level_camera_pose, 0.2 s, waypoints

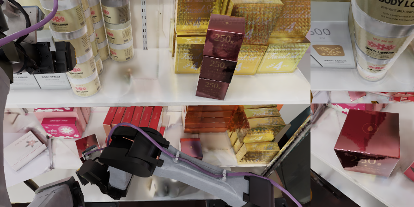R -243 795 404, -49 51 70, 82 0 57, 93. L -254 299 419, -2 58 82, 100 -2 4, 93. Camera 498, 0 74 67, 100 0 0
R439699351451551570582500557093 L436575355498558582600498504093

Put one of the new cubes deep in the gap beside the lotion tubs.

R439702354449552569580499560093 L436575355498557582600498504093
